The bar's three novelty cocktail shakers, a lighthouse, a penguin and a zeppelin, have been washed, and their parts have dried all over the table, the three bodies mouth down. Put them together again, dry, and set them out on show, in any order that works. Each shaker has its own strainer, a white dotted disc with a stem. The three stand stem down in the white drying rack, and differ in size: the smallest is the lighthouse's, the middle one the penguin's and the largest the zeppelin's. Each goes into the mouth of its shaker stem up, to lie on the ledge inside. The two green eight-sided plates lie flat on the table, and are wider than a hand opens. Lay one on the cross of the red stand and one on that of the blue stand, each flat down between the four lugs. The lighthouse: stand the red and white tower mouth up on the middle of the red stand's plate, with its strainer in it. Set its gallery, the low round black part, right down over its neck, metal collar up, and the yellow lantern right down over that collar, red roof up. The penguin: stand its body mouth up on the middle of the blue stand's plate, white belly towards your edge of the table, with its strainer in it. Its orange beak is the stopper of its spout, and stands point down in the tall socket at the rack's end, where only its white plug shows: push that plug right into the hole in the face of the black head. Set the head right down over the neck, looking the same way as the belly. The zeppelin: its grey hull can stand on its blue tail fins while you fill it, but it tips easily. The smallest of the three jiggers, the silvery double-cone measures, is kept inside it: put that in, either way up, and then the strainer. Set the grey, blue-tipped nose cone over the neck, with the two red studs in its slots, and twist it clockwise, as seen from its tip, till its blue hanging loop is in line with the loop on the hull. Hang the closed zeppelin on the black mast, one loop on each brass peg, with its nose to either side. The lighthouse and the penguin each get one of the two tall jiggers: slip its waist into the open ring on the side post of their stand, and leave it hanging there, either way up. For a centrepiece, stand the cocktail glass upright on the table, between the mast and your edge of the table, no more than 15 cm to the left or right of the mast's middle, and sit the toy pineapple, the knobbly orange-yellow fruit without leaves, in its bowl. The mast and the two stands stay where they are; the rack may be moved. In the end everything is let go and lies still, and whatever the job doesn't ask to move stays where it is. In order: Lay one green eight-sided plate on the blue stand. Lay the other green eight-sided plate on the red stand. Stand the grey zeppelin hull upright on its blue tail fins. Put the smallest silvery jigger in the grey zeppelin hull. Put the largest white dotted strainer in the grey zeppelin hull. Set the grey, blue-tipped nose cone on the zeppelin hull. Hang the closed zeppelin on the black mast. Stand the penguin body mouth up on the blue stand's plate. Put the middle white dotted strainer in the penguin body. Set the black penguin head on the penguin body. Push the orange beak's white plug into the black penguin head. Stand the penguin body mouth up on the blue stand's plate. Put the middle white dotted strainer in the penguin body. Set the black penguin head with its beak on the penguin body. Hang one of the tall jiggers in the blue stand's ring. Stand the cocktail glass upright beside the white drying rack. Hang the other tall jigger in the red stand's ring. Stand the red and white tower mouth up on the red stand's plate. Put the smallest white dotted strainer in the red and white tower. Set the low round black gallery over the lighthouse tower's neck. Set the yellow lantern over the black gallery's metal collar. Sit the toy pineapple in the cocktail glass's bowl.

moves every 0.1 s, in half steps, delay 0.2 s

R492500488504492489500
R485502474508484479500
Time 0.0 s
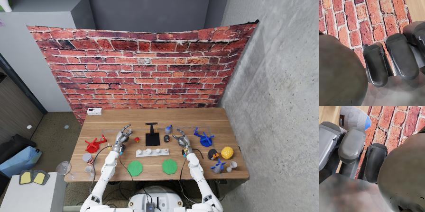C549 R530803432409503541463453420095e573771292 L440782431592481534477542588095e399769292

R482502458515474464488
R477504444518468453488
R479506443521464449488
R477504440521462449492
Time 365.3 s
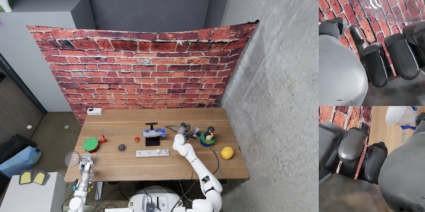C549 R565794437593527526526503403060e574759315 L363777371426490567561448560008e378745235

L616524530499526496496
L617528526498528498496
L618532524496528499496
L614534523494528501496
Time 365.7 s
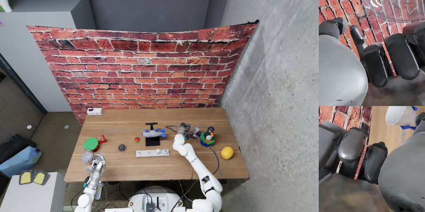C549 R565794437593527526526503403060e574759315 L386781377440491579570447547008e378749240

L614532521496528501496
L616530520495528503496
L615534517495528505496
L616532513495530505496
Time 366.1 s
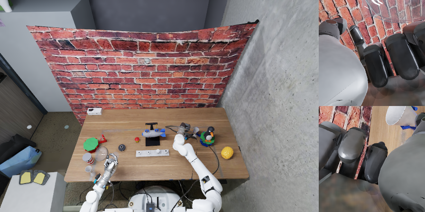C549 R565794437593527526526503403060e574759315 L409788381456493590579449535008e379753246

L616532511495530505496
L616532509494530507496
L617530508496532507496
L618530504496532509496
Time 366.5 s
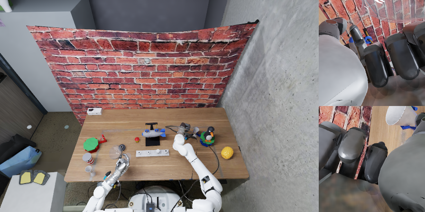C549 R565794437593527526526503403060e574759315 L432794384476495597587454519008e380757253

L616530503496532509496
L616526499498534512496
L617526497498534512496
L613526495499534514496
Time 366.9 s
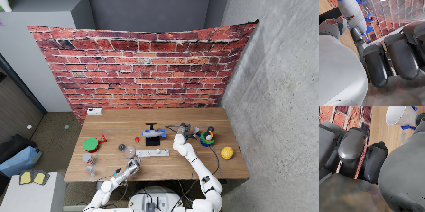C549 R565794437593527526526503403060e574759315 L453799384497497600592461502008e382761261

L612524492501536516496
L602522490502534519496
L596518489504532519496
L587518485506532520496
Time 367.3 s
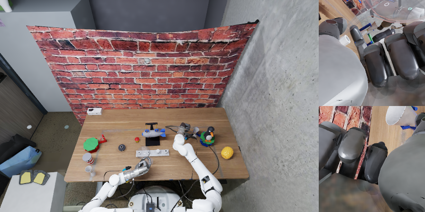C549 R565794437593527526526503403060e574759315 L477805382525498597593474476008e386764273

L580518486510532522496
L559514490509524518496
L544508493506518511496e498488549
L524506495503508507496e493488533
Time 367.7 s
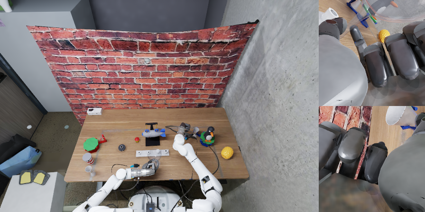C549 R565794437593527526526503403060e574759315 L491809379543498590590488457008e388765282

L509504498
L505502497
L504500499
hold
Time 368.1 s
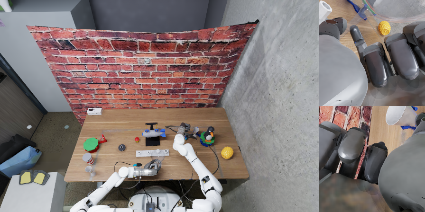C549 R565794437593527526526503403060e574759315 L495810378547498588588493453008e388764287

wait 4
L500506498
L500514498
L500514498500502500496
L500514498e496492518
L500512500e496490520
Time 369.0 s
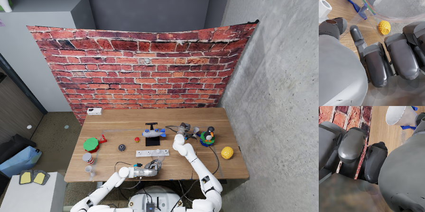C549 R565794437593527526526503403060e574759315 L495811378548498588587492452008e388764288

L496514499502500500496
L496512499
L498510502
L498508502e497492514
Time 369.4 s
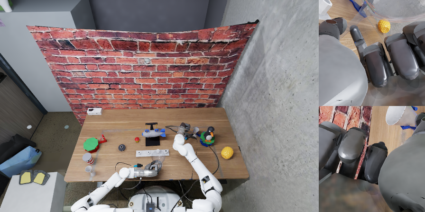C549 R565794437593527526526503403060e574759315 L495813378548497587587492452008e388763290

L498508502e494490517
L496508501500500502536
L496508501500500502536
L494508499500500502521
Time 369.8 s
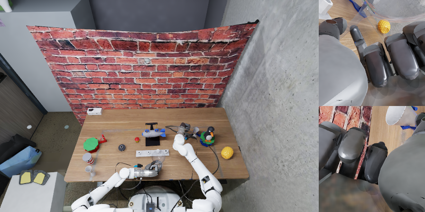C549 R565794437593527526526503403060e574759315 L496813378548497587587492451016e388763291

L494508499
L494506499
L496506499
L498504500
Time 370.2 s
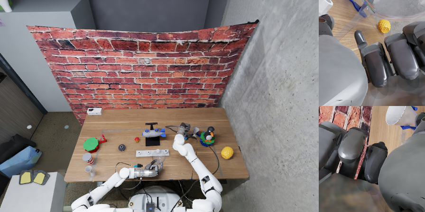C549 R565794437593527526526503403060e574759315 L496814378548497587587492451037e388762292

hold
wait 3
L494500489
L490498478
L481498463
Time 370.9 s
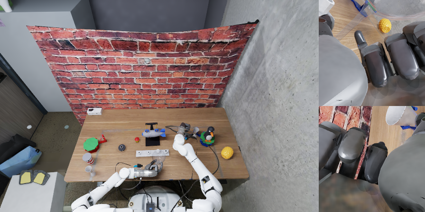C549 R565794437593527526526503403060e574759315 L495814377548497587587492452037e387762291

L476498456
L468500457495494495500
L465496460492488490500e469476471
L454494485480468478505e475484462
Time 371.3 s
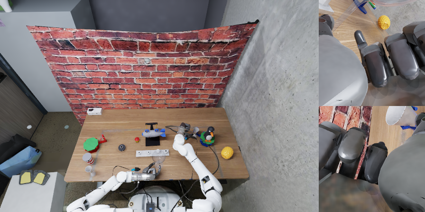C549 R565794437593527526526503403060e574759315 L490815370547498588588491453037e383759285

L443496507468452467505
L439498518465448460505
L435494528466446458500
L430494531468444457505
